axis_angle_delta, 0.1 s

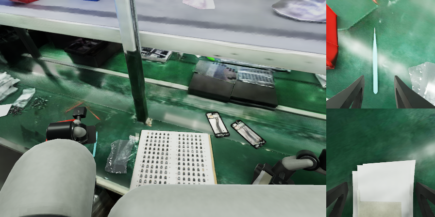R 264 -314 16, -38 40 -83, 72 70 1, 88. L 451 385 108, 54 9 -84, 16 -99 0, 38. Base. Camera 63 60 683, 69 2 -72, 1 -100 -1

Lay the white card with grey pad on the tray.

right position: 0.0 0.1 -0.2; rotation: 0.83 0.24 -0.50 0.3; gripper: 8.4
left rotation: -0.85 -0.16 -0.50 0.1
base: 0.0 0.0 0.0
